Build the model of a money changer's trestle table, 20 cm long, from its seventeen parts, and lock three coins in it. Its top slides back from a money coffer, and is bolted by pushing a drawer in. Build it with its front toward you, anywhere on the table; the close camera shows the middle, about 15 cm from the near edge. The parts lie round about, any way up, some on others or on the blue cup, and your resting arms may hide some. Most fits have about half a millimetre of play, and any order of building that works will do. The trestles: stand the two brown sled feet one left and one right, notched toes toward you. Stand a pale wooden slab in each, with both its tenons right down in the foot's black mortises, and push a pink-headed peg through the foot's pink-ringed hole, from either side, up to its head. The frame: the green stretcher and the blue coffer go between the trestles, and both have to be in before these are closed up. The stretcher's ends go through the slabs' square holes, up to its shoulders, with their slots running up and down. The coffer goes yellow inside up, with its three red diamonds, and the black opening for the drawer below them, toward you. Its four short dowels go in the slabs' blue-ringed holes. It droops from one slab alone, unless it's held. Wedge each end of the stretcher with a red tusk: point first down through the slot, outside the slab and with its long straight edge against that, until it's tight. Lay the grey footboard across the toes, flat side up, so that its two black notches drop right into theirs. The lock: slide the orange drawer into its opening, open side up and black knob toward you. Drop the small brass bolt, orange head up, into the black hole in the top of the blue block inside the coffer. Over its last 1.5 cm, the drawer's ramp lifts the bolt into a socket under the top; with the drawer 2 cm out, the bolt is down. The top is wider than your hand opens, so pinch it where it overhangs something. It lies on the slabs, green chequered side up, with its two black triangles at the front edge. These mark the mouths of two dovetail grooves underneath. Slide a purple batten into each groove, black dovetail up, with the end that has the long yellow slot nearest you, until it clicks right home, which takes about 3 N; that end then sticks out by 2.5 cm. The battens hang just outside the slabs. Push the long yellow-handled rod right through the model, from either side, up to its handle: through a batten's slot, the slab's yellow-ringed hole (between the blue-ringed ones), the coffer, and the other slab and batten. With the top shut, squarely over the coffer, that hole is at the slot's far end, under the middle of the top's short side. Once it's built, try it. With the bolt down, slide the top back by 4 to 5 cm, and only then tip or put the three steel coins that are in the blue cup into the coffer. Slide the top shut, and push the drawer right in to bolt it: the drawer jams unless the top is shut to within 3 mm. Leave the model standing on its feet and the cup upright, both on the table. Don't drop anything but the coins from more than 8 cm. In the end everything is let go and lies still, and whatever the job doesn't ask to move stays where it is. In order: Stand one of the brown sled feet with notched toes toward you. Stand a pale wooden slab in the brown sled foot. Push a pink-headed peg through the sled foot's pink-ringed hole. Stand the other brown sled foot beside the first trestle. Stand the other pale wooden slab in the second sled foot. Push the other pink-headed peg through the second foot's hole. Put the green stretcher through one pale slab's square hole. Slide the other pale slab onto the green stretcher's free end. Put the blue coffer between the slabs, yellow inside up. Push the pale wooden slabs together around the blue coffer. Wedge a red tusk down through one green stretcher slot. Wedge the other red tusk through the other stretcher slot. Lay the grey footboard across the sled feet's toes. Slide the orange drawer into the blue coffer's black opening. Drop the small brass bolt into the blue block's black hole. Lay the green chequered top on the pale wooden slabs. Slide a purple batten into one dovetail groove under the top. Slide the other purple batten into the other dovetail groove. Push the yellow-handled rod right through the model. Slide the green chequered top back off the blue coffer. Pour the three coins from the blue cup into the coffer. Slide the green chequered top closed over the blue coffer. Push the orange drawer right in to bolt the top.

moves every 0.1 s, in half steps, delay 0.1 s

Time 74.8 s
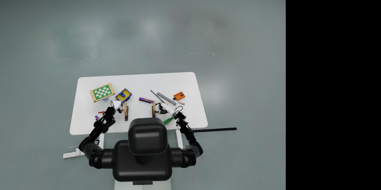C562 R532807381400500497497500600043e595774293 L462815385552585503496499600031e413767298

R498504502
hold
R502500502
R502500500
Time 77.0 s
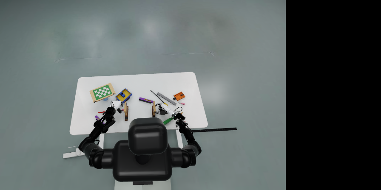C562 R532811381400501497497500600043e593775294 L462815385552585503496499600031e413767298

R500502498498500500526
R502500498500500500507
R500500500
hold
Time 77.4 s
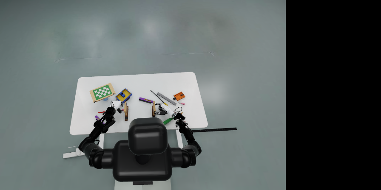C562 R532812381400501497497501600066e593775294 L462815385552585503496499600031e413767298

hold
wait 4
R508492500
R514488501500502498500
R538484506499504488500
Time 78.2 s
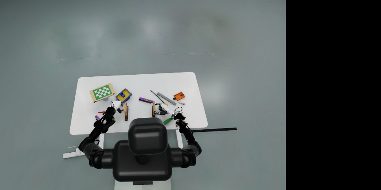C562 R533810381400501497497500600066e595774294 L462815385552585503496499600031e413767298

R554486509495504480500
R569486516496508472494
R573490517496508468494
R546494509497504480500
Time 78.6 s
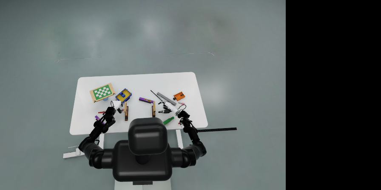C562 R545808384402519501502504600066e601770292 L462815385552585503496499600031e413767298

R545496511497506478493
R559498516496508470494
R545492513499504478500
R543494513497504478494
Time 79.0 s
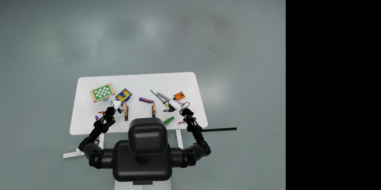C562 R554808386406534505507505600061e606765292 L462815385552585503496499600031e413767298

R559500516496508470494
R543496513499506480500
R543498513497504480494e517474511
R559506516494506470494e519468515
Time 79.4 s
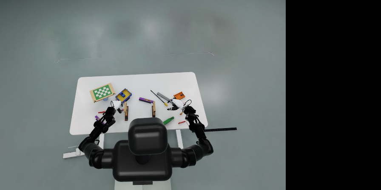C562 R563809388413549507512507599052e609762294 L462815385552585503496499600031e413767298

R545500513497506478500
R543502511497506478494
R559510514496506470494
R543502513497504480500
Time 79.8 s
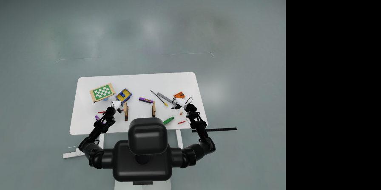C562 R574810391425566509517506598043e611758296 L462815385552585503496499600031e413767298

R543506513497506480500
R559514516496508470500
R545508513497506478500
R543508513497504480495
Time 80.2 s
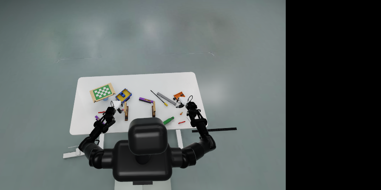C562 R583811394436577510522505597043e611755299 L462815385552585503496499600032e413767298

R557516514496506472495
R543512511497506480500
R531510510497504484500
R536512508495506482500
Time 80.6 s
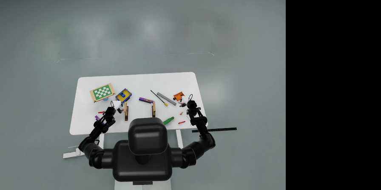C562 R592814396450586510526504596039e610754302 L462815385552585503496499600032e413767298

R533510510497506484500
R526510508499504486500
R518506505499502490500
R514504505498502494500
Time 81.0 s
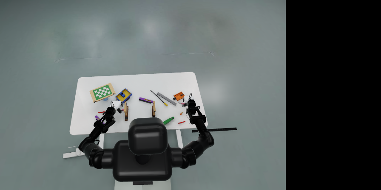C562 R597816398459591510529503596039e609754304 L462815385552585503496499600032e413767298

R516504503498502494500
R514506503498502492500
R514506503498502492500
R514506503498502494500
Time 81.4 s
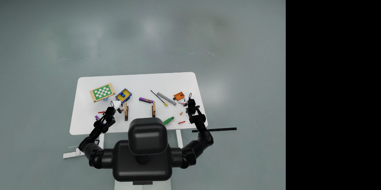C562 R600817398464593510530502595039e608754306 L462815385552585503496499600032e413767298

R514506503498502494500
R508502500
hold
hold
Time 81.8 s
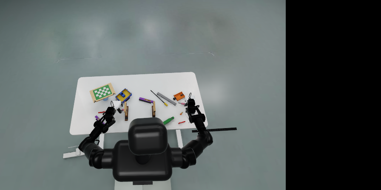C562 R602818399466594509531502595039e607754307 L462815385552585503496499600032e413767298

hold
R502504502
R500508504
R496512506
R494514506
R496510502
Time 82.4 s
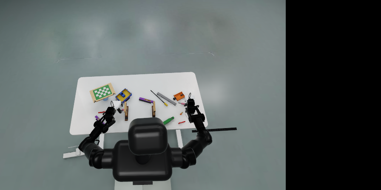C562 R602820400466594510532502595039e606755307 L462815385552585503496499600032e413767298

R494510502
R494514502
R494514502
R496510502
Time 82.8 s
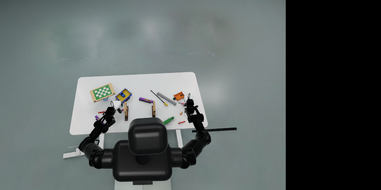C562 R601822400466594509532502595039e605755308 L462815385552585503496499600032e413767298

R496510502
R496508500500500500495
R498504500500498500495
R500502500500500498492
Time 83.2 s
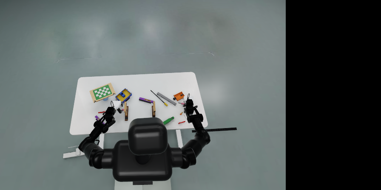C562 R600823400466594509531502595034e604756308 L462815385552585503496499600032e413767298

R500500500500500498492
R498500500500500500492
R498502498500500500492
R498502498500500500492
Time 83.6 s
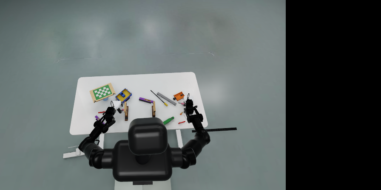C562 R600823400467594510531501595020e604756308 L462815385552585503496499600032e413767298

R500502500500500500493
R500500500500500500495
R500500500500500502495
R500500500500500502495
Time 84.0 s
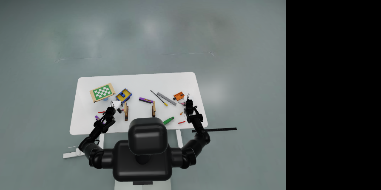C562 R600823400467594510531501595014e604756308 L462815385552585503496499600032e413767298

R500500500500500500495
R502500500500500500506
hold
hold
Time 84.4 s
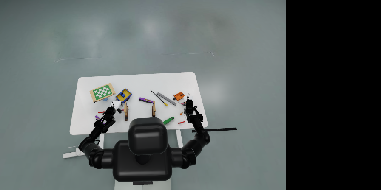C562 R600823400466594510531501595013e604756308 L462815385552585503496499600032e413767298

hold
hold
R500488500 L492474500500502498500
R498476500 L482446499500502496500
R482472497502496500500 L478430501502504492506
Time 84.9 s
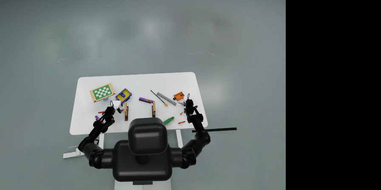C562 R600821400466594509531502595013e605756308 L461810384554584502497500600032e411765298

R468474494502494502500 L484428501503506488506
R461480490500492502500 L486426499501506488505
R478488495 L490456499500504494500e494496498
R465492490500492504500 L500458502503506490506e496498498
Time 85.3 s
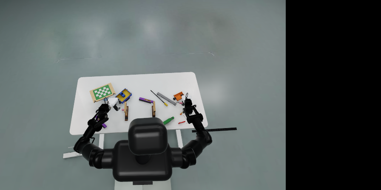C562 R594817399465593508527501596013e606755307 L458796385561580501500499600034e407762297

R443492484500490504500 L516450495499510478506
R433492484500488504500 L510440497499510478500
R431496482500488506500 L516446499499508478506
R429500482500488506500 L524452499499508476506
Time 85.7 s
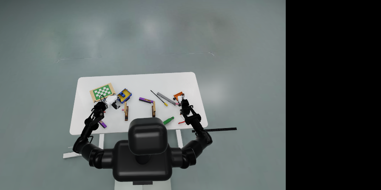C562 R582815396462592506520502598013e606756306 L462786383573568496507499600038e406761297

R429502482500488506500 L528458498499508478505
R429508482500486508500 L536464496499506478506e498492508
R427514479500486508500 L548468497498504474506e502496508
R431516482502488506500 L544470499497504476505
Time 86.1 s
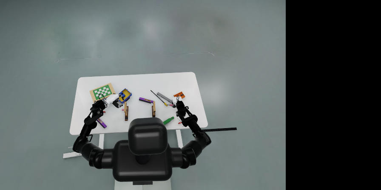C562 R569816392457590502511503599013e604759305 L470778382584554491511499599043e406761299

R431518482502488506500 L554480499497502478506
R431522482502488508500 L568488498497500476506
R433522482500490508500 L572492494495500476500
R445518483500492506500 L575504493495498480506
